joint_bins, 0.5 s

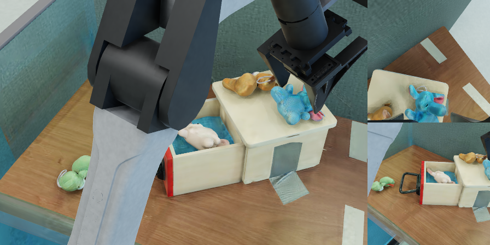R joints -14 119 111 -59 13 19, 434 -132 144, 31 -31 -90, -59 -80 7, 74. Camera -181 -201 652, 67 27 -69, 38 -93 0

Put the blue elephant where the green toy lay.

127 131 124 134 128 128 236
